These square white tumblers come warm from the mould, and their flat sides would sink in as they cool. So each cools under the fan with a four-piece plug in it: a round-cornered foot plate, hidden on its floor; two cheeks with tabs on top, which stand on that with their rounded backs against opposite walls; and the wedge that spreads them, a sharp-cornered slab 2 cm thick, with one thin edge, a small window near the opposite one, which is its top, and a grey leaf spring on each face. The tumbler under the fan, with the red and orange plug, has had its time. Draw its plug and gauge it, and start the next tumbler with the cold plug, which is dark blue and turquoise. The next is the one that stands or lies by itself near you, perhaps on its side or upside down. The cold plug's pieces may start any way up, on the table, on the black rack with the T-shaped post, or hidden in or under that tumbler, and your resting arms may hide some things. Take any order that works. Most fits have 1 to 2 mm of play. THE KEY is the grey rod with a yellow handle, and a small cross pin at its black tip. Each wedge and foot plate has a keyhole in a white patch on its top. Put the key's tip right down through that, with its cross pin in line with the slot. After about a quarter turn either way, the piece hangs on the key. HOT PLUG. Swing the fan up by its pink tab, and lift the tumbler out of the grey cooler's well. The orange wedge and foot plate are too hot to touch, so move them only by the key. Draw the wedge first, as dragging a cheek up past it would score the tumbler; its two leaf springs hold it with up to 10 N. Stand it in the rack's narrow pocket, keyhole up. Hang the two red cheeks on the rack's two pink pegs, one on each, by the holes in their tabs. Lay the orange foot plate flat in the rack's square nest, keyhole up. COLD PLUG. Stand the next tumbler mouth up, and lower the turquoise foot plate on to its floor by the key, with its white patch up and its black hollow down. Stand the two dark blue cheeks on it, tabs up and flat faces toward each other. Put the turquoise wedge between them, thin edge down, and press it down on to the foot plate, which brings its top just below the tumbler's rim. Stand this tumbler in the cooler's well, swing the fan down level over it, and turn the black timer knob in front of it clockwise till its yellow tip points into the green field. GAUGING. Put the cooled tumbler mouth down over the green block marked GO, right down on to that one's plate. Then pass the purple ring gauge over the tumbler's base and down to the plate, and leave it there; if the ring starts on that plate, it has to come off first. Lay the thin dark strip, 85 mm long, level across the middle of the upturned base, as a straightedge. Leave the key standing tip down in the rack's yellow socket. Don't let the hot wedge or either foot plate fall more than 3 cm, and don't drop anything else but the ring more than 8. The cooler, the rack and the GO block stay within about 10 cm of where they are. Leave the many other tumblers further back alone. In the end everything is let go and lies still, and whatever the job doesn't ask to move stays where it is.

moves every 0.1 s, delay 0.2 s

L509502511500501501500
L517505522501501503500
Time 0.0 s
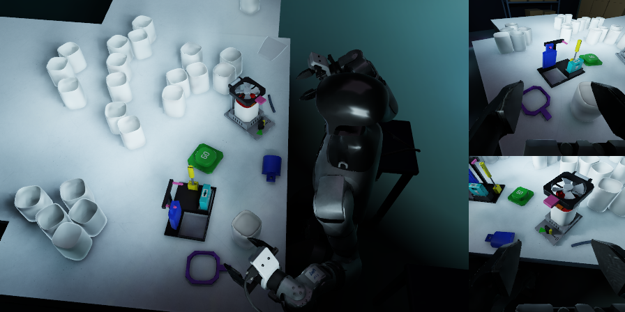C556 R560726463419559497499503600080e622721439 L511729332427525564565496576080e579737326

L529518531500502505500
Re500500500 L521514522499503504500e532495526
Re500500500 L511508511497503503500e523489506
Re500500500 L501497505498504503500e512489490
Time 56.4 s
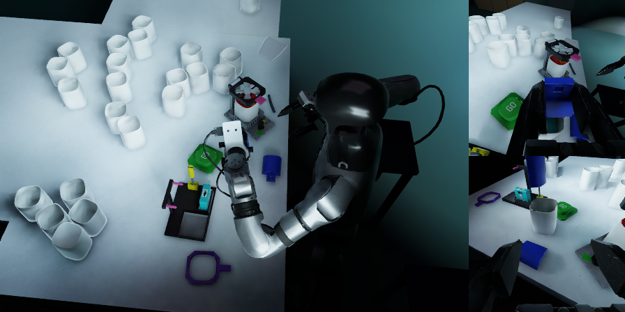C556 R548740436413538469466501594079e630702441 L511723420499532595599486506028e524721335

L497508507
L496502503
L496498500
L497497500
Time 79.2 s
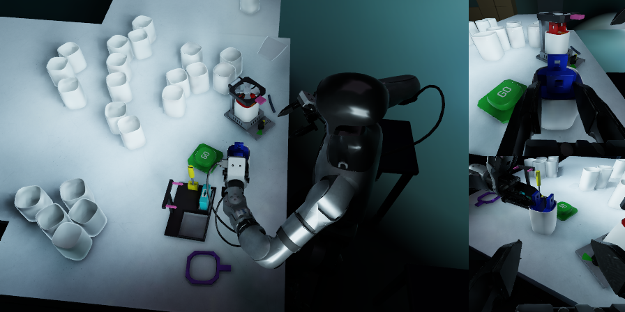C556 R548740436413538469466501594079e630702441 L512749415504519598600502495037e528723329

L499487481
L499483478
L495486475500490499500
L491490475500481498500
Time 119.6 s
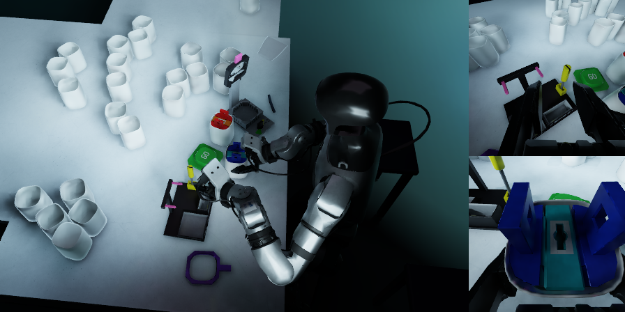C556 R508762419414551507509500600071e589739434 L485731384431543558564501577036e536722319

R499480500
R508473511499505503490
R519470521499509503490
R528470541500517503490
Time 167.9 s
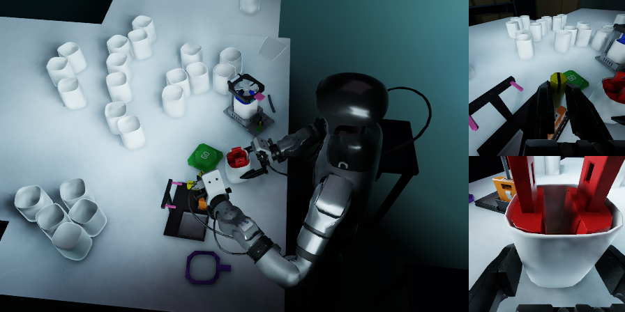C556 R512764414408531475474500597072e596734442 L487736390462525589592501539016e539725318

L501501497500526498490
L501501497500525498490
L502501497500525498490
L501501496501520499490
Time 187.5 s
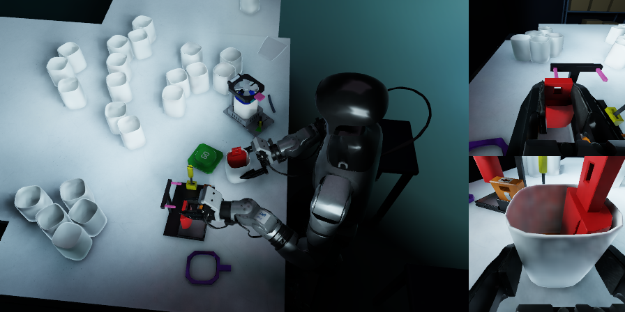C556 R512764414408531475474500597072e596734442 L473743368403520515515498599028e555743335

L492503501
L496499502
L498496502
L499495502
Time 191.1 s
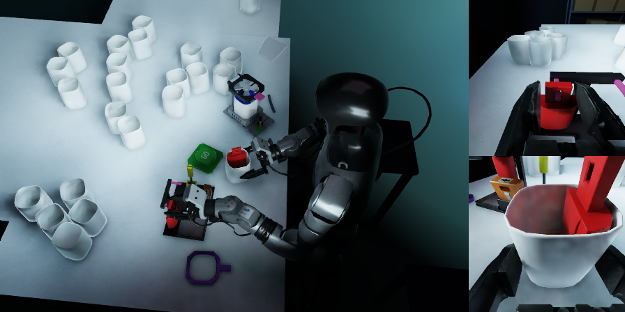C556 R512764414408531475474500597072e596734442 L463746370403519513513499599039e548742340

L511493499
L518487498
L522482498
L524480511500508501500
L523479524500516502500
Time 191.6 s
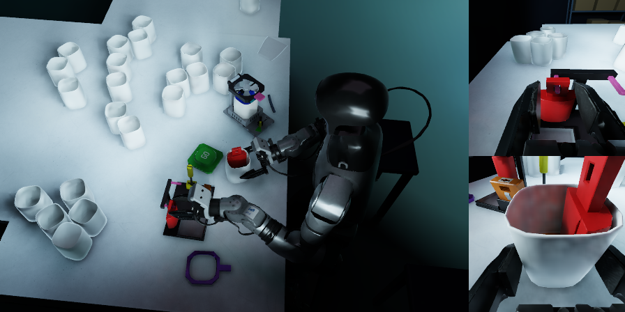C556 R512764414408531475474500597072e596734442 L467744369403519512512500599039e550743339

L527483542499527501507
L532488555498535500507
L537497559496539498500
L540504558495541497500
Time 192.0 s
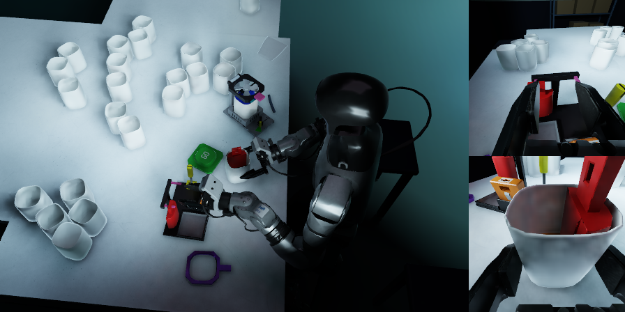C556 R512764414408531475474500597072e596734442 L475737378407517531532502595044e551742335

L547510553495540495500
L553514548495540494500e494494493
L557518543495537493500e496497498
L557520540494534493500
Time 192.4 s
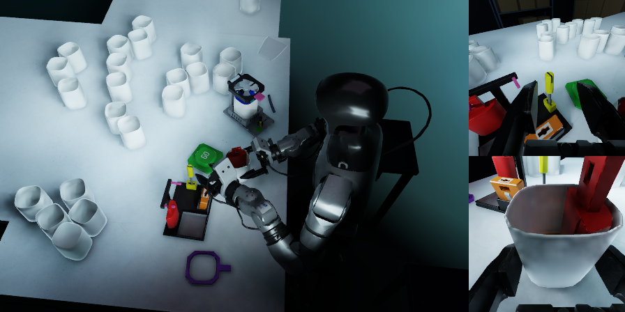C556 R512764414408531475474500597072e596734442 L492738399436524573576505565046e547739330

L548519534494527494500
L541519530495522495500
L524514517497513496500
L512508508499506498500
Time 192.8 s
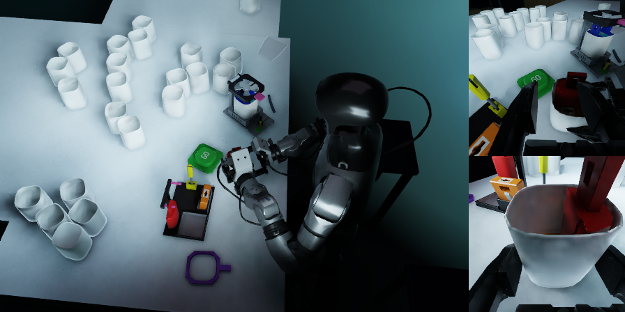C556 R512764414408531475474500597072e596734442 L508743411464530588593502537046e545738331

L502502502
hold
hold
hold
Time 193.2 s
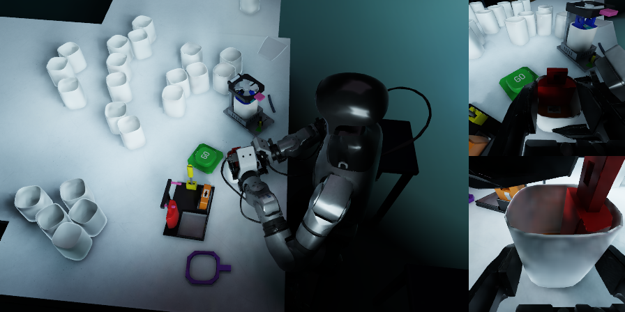C556 R512764414408531475474500597072e596734442 L512746414472533590596501529046e545738332

hold
L498503508500501499500
L497506517
L497508519
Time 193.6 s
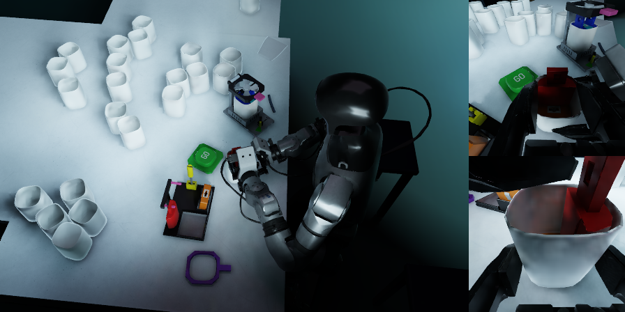C556 R512764414408531475474500597072e596734442 L512746414473533590596501529046e544739333

L497509515
L497506508498501500470
L498503503499500500470
L500501501499500500482
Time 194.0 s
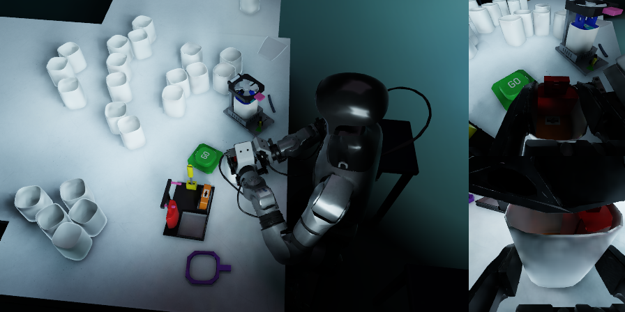C556 R512764414408531475474500597072e596734442 L511748420474533591596500528035e543739337

L500501500500500500489
L501501500499500500489
L500501500499500500489
hold
hold
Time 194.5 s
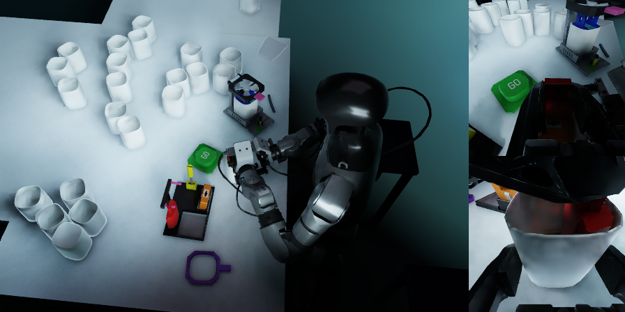C556 R512764414408531475474500597072e596734442 L511748421474533591596500527028e542739338

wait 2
L501493498
L501485496
L500470496
L498456498
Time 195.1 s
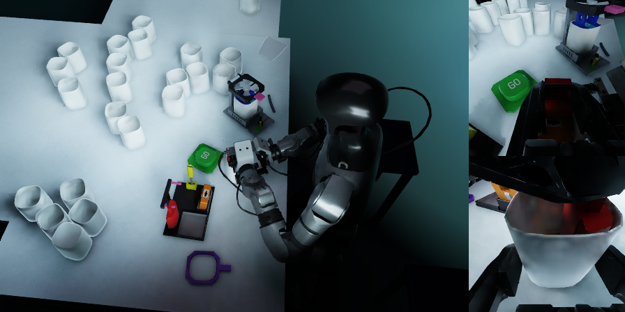C556 R512764414408531475474500597072e596734442 L511748420474535590596500527028e541739338

L499453500
L501458500
L493466484508493501490
L484473467515486502490
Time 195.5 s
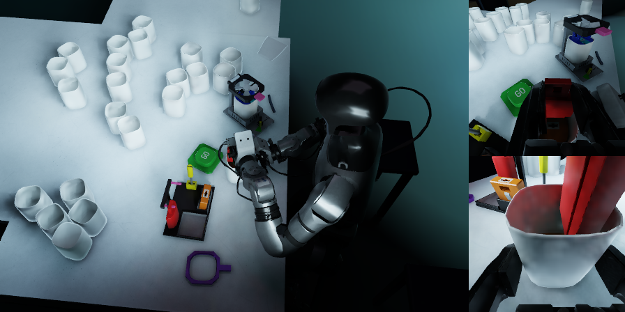C556 R512764414408531475474500597072e596734442 L511735420474535590596501527028e538737340

L464480452519474503490
L450479448520466504490
L442486444511459503490
L443493442503456500490
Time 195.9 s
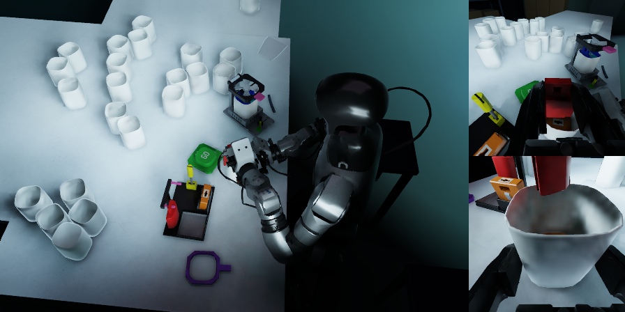C556 R512764414408531475474500597072e596734442 L503729406453521585587494550028e544740338

L449504445496456497490
L455513449494456494490
L463530469491460493490
L468545487489463491490
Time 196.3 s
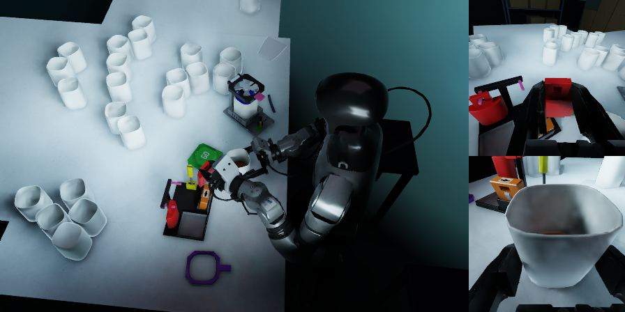C556 R512764414408531475474500597072e596734442 L486729390420522556555491583028e549743341

L480542503490475494490
L488530511493485498490
L490516508497493501490
L489508508499497502490
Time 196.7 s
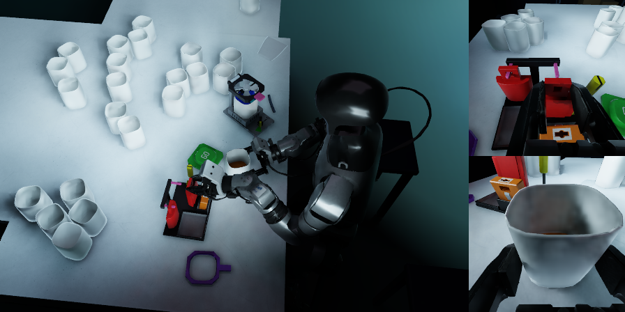C556 R512764414408531475474500597072e596734442 L477743385408536518518498598028e549744351

L492500505
L496497504
L499495505
L499494505501502502490
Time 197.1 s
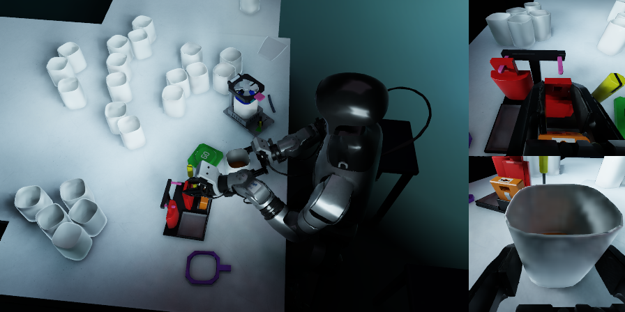C556 R512764414408531475474500597072e596734442 L474747386408537511512500599028e549744353

L499494505
L500495505
L500496503
L500496502
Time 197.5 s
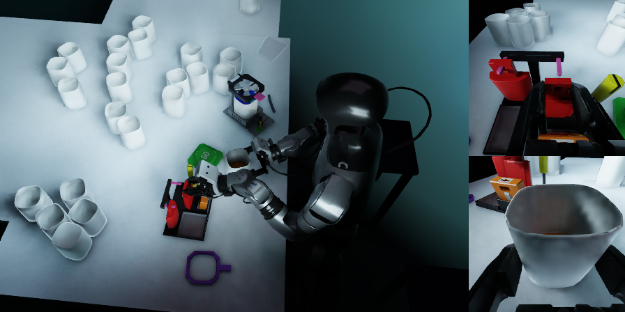C556 R512764414408531475474500597072e596734442 L474747386408536512513500599028e549743354

L500498501
hold
hold
hold
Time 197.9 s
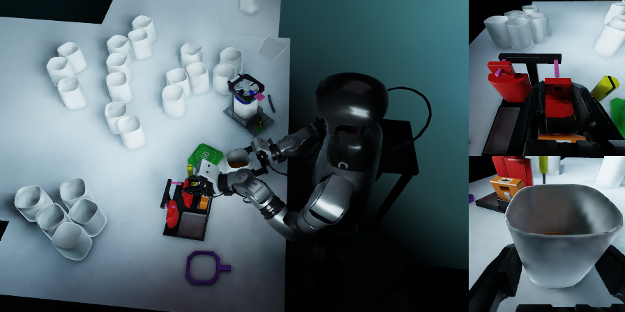C556 R512764414408531475474500597072e596734442 L474746387407535513514500599028e549743353

hold
L497499500501500501490
L494499501502501502490
L492500501
L492501500
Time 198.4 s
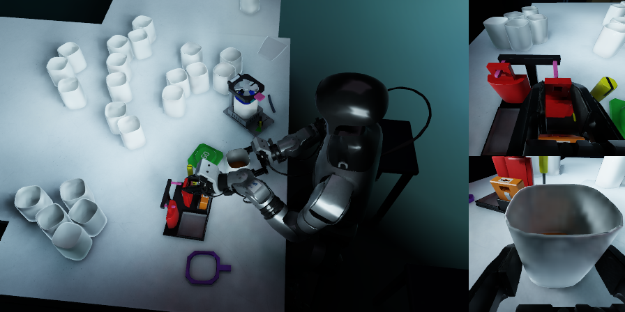C556 R512764414408531475474500597072e596734442 L473745388407534514515499599028e548743353

L492501499
L491501498
L491502499
L492501500
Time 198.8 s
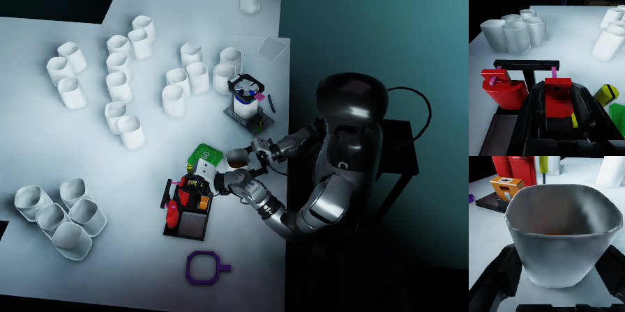C556 R512764414408531475474500597072e596734442 L470746388407533515515498599028e547743353

L492501500
L492501500
L494501500
L497501499
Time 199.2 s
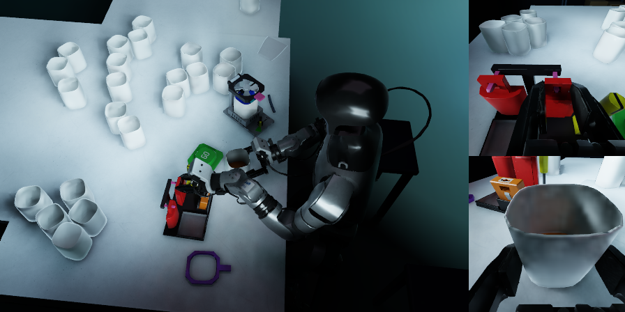C556 R512764414408531475474500597072e596734442 L468746388407533515515498599028e545742354

hold
hold
hold
hold
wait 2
